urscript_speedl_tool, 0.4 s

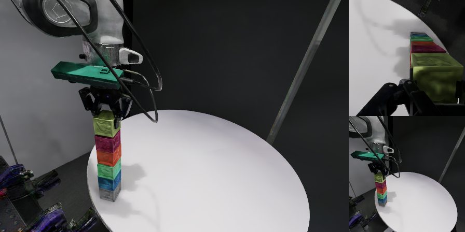R -154 275 435, 0 100 -1, -99 0 15, 49. Camera 573, 6 46 88, 99 -13 0

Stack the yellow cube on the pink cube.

speedl(in_tool([-0.002, 0.001, -0.009, 0.00, 0.00, 0.00]), a=5)
rq_move(0)
